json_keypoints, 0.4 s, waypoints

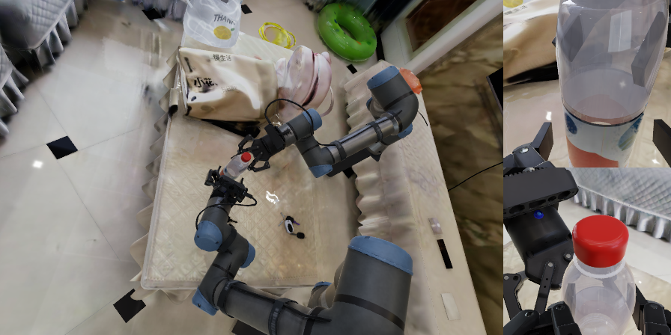R 532 237 197, 33 80 -50, 93 -38 0, 48. L 529 243 124, 20 -88 -42, -97 -22 0, 88. Camera 542 692 957, -6 -53 -84, -77 -52 38
{"right": {"points": [492.3, 141.4, 257.4, 499.9, 250.4, 197.0, 563.3, 224.5, 197.2]}, "left": {"points": [504.4, 348.7, 175.2, 476.1, 230.6, 124.6, 580.9, 254.6, 124.3]}}

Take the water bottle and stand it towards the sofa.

{"right": {"points": [492.1, 141.5, 258.7, 518.2, 242.9, 198.3, 544.7, 232.1, 198.4]}, "left": {"points": [507.2, 334.5, 175.1, 478.9, 216.6, 124.3, 583.8, 240.7, 123.9]}}
